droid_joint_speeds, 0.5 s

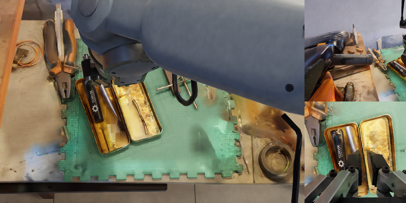R joints 21 84 -91 59 153 -31 43, 581 19 51, 14 3 -99, 16 -99 -1, 13. L joints 102 -64 -28 -127 -19 6 -9, 419 224 221, 96 -11 -27, -12 -99 -2, 100. Camera 297 1 705, 36 -6 -93, -2 -100 6

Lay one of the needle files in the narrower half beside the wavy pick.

[-0.29, -0.19, 0.68, -0.09, 0.41, 1.10, 0.82, 0.88, 0.00, 0.00, 0.00, 0.00, 0.00, 0.00, 0.00, 0.00]
